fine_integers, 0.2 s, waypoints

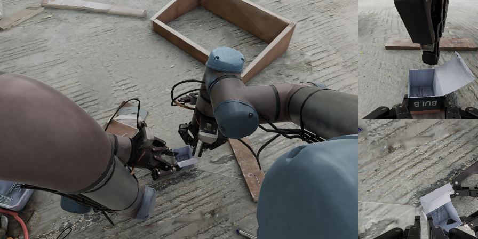R 489 -43 69, -9 16 -98, 23 96 14, 13. L 489 17 19, 14 -78 -61, -99 -17 0, 47. Camera 59 38 759, 62 -4 -78, -7 -100 0
48894,-4343,6854,-3434,-30063,-2297,1275,48873,1703,1857,18383,-15477,9045,4707

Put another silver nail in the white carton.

45453,-14216,5006,-660,-31078,-1204,1272,48888,1718,1868,18385,-15497,9052,4701
